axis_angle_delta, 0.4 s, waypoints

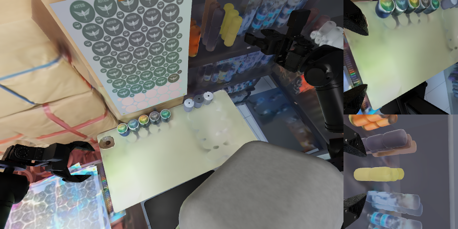R 601 -516 356, 93 -14 -34, -15 -99 0, 72. L 385 320 163, -20 -54 -82, -94 35 0, 92. Camera 161 70 866, 39 -17 -91, -40 -92 0

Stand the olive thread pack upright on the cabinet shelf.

right position: 0.0 0.0 0.5; rotation: -0.36 -0.93 -0.11 0.4; gripper: 7.2
left position: 0.0 0.0 0.0; rotation: -0.45 -0.56 -0.69 0.1
